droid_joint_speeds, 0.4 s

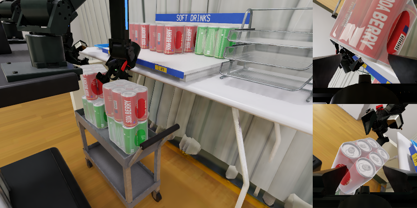R joints 29 146 58 40 -61 99, 263 75 -17, -18 91 -37, 79 35 50, 86. L joints 33 149 52 -28 66 104, 239 230 -19, 28 -89 -35, 80 42 -43, 86. Camera -86 -667 205, 61 65 -45, 73 -68 2

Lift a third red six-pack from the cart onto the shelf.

[-0.01, -0.12, -0.06, -0.13, 0.01, -0.03, 0.00, 0.01, -0.11, -0.05, -0.02, -0.02, 0.00, 0.00]
